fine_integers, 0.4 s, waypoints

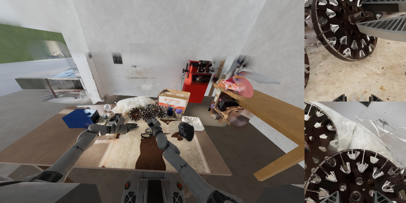R 507 47 78, 93 31 -17, 35 -76 54, 35. L 443 166 22, 53 -72 -44, -81 -59 0, 24. Base. Camera -111 26 641, 85 0 -53, 0 -100 1
50713,4693,7762,20576,9967,19046,3474,44280,16593,2151,20698,-10453,12972,2351,0,0,0

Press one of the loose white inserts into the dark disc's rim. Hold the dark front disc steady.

51345,4897,7691,20590,9971,19034,3453,44685,16171,1921,20698,-10448,12977,2277,-24,8,-6
